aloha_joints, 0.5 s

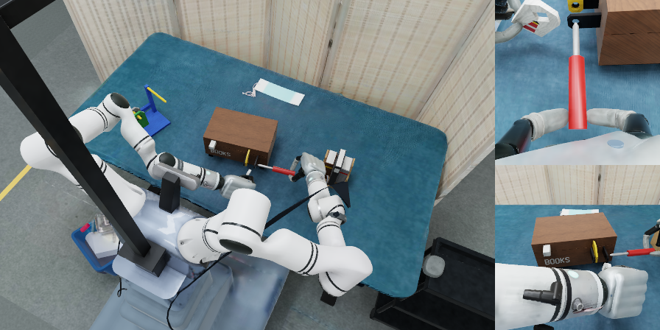R joints 9 -92 58 -90 35 9 -135, 401 -218 81, -14 63 -76, 99 15 -5, 16, tips -2 97 118, -15 113 148, -15 87 76, -34 78 72, -51 80 66. L joints -61 -110 -19 -99 25 36 148, 286 -78 56, 43 16 -89, -1 -98 -18, 7, tips 0 96 114, 21 109 145, 21 87 84, 37 78 73, 54 80 67. Camera -237 -341 1155, 48 22 -85, 42 -91 1
[-1.065, -1.924, -0.334, -1.730, 0.442, 0.623, 2.576, 0.07, 0.000, 0.096, 0.114, 0.021, 0.109, 0.145, 0.021, 0.087, 0.084, 0.037, 0.078, 0.073, 0.054, 0.080, 0.067, 0.162, -1.601, 1.016, -1.569, 0.611, 0.164, -2.350, 0.16, -0.002, 0.097, 0.118, -0.015, 0.113, 0.148, -0.015, 0.087, 0.076, -0.034, 0.078, 0.072, -0.051, 0.080, 0.066]

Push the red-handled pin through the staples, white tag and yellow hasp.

[-1.093, -1.888, -0.357, -1.691, 0.415, 0.563, 2.553, 0.00, 0.000, 0.096, 0.115, 0.021, 0.109, 0.145, 0.021, 0.087, 0.084, 0.037, 0.078, 0.073, 0.054, 0.080, 0.067, 0.158, -1.611, 1.014, -1.564, 0.604, 0.160, -2.354, 0.00, -0.002, 0.097, 0.118, -0.015, 0.113, 0.148, -0.015, 0.087, 0.076, -0.034, 0.079, 0.072, -0.051, 0.080, 0.066]
